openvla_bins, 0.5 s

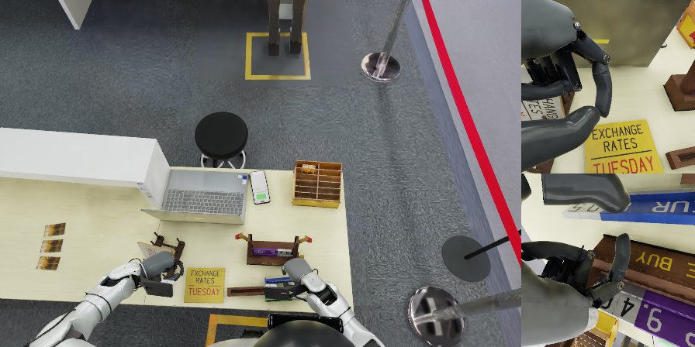R 92 396 1290, -23 46 86, -8 -89 45, 26, tips 68 94 117, 66 120 142, 46 91 76, 21 106 83, 1 113 79. L -272 350 1152, 57 59 58, -47 80 -36, 0, tips 58 -117 75, 55 -127 120, 32 -104 59, 13 -114 66, -8 -116 61. Camera 1385, 0 -47 -88

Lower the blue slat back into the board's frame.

124 129 129 128 127 127 79 128 128 128 128 128 128 128 128 128 128 128 128 128 128 128 128 128 128 128 128 128 0 128 128 128 128 128 128 128 128 128 128 128 128 128 128 128
